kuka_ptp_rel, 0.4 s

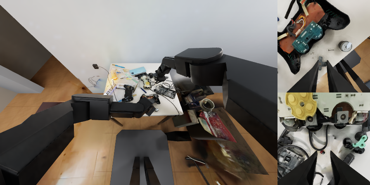R joints -67 5 115 -19 -24 56 -6, 667 -130 14, 2 21 -98, 98 20 6, 35. L joints 39 -14 -95 98 46 45 -67, 400 -32 22, 15 -14 -98, -71 -71 -1, 21. Torso joints 53. Base. Camera 219 26 582, 50 1 -87, 1 -100 -1

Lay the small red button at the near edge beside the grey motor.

R: PTP_REL {A1 0.33, A2 -0.32, A3 -2.01, A4 1.08, A5 2.35, A6 1.06, A7 -0.87}
R: GRIP(21.2)
L: PTP_REL {A1 0.00, A2 0.12, A3 0.00, A4 -0.22, A5 0.00, A6 0.17, A7 0.33}
L: GRIP(40.3)
SET_base({forward 0.0, left 0.2, turn_left -0.10})
